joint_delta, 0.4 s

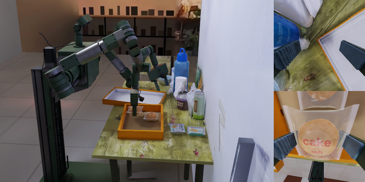R joints 26 104 -35 -90 124 48 81, 321 -7 60, -1 10 -100, 5 -99 -10, 84. L joints -122 -65 118 -130 -36 123 -5, 477 389 80, 33 -4 -94, -65 -73 -20, 86. Camera 516 -1777 835, -10 93 -34, 99 10 0

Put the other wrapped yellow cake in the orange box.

R460516481509464482523497
